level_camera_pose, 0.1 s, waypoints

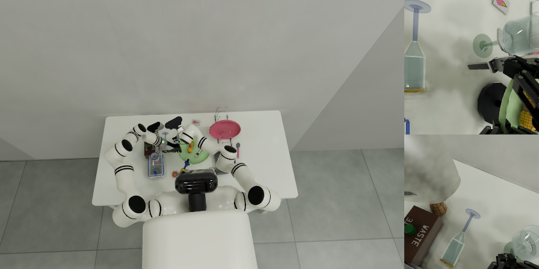R -156 1304 662, -25 88 41, 85 -1 53, 6. L -151 1324 581, 55 84 5, 83 -55 8, 6. Camera 1438, -1 89 46, 100 1 0
R461826416475588541585499553006 L462831395555584505583445508006

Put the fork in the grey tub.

R460826415475587542584499554000 L462831395555583507583445508000
